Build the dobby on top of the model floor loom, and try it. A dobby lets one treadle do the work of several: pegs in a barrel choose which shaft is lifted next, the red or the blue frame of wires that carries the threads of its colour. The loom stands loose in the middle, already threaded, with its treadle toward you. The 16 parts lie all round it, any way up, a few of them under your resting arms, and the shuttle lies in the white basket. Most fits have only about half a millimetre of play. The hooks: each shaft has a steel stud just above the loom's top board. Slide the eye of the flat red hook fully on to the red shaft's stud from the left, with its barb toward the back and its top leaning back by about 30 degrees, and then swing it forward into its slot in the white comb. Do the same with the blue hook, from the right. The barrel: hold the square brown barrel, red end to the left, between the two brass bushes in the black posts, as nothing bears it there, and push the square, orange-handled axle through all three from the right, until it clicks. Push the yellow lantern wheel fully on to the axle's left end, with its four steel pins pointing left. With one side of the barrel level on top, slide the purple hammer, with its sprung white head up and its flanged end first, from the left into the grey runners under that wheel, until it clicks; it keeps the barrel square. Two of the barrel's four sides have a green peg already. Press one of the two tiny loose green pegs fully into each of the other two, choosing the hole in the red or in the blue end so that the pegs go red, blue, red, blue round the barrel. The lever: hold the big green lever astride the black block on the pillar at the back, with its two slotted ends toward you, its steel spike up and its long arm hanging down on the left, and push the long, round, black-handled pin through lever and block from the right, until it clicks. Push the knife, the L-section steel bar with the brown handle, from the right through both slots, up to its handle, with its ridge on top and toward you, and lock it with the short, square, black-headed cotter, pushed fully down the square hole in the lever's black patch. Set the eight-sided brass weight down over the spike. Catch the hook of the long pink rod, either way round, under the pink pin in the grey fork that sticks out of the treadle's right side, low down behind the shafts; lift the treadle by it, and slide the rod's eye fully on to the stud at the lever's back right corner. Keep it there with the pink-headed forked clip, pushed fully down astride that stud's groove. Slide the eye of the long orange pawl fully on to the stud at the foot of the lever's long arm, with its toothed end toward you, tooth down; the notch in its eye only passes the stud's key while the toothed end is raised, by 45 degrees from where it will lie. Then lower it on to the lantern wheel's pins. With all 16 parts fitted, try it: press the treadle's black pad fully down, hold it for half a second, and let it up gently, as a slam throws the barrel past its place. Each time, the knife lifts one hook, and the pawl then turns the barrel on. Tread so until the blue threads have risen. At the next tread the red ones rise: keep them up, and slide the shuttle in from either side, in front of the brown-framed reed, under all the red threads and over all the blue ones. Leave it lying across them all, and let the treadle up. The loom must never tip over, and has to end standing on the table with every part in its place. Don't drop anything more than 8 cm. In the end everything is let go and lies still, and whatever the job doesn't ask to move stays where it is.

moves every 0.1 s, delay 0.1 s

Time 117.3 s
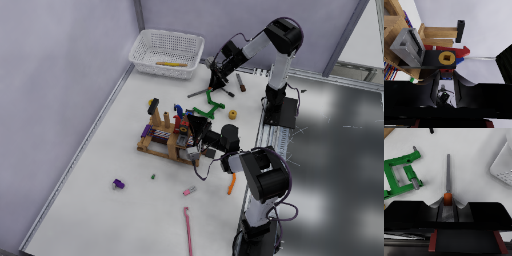C555 R521765494423555467463504593020 L494718412411499546500400499030

R493444503503491503490
R490438495503485503490
R488439481501478502490
R488443469499473501490
R488449457497470501490
